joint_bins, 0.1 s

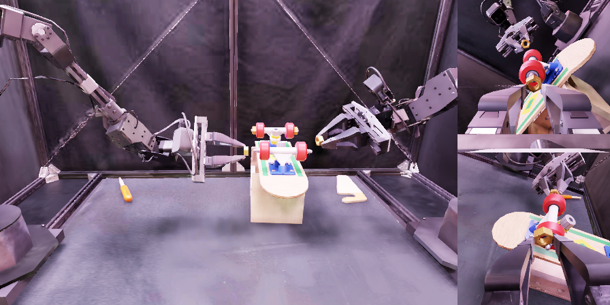R joints -65 -23 61 90 65 -144, 146 -190 215, -7 96 -26, 94 15 30, 19. L joints 36 18 37 -130 65 -150, 175 -9 180, -10 -99 0, -53 5 -85, 19. Camera -467 43 409, 94 -4 -34, -4 -100 0

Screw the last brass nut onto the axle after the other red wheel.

131 133 134 144 128 123 0 128 128 128 128 128 128 0
